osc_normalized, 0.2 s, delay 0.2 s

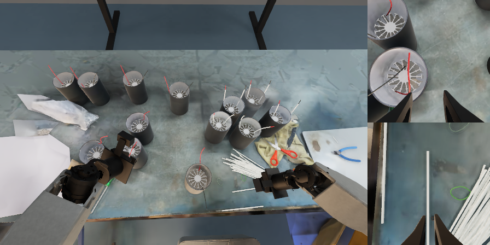R 422 -78 54, -4 39 -92, 99 12 1, 10. L 511 394 197, 49 -29 -82, -50 -86 1, 35. Camera 346 239 795, 44 -4 -90, -3 -100 3

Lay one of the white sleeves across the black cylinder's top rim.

[-0.004, 0.005, -0.052, 0.004, -0.002, 0.002, 0.52, 0.000, 0.000, 0.000, 0.000, 0.000, 0.000, 0.19]
